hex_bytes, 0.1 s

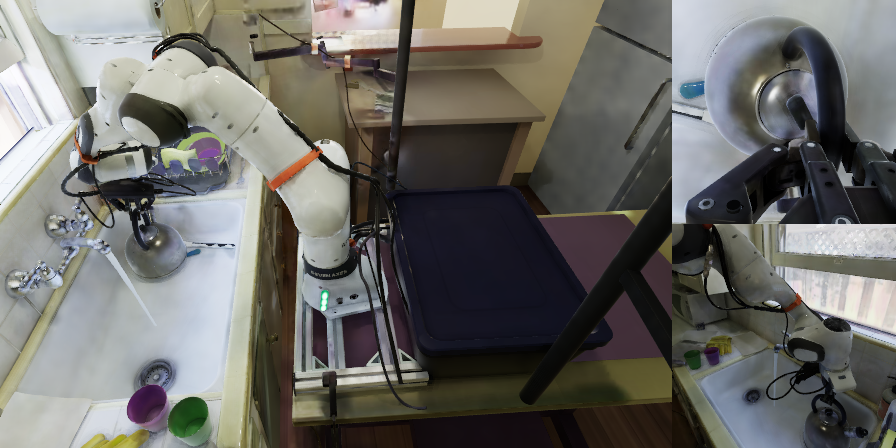R -641 799 912, -19 98 -4, -95 -19 -26, 19. Camera 862, 0 67 74, 100 0 0

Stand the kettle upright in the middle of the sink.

8A27E57E27FA80F78EFFD
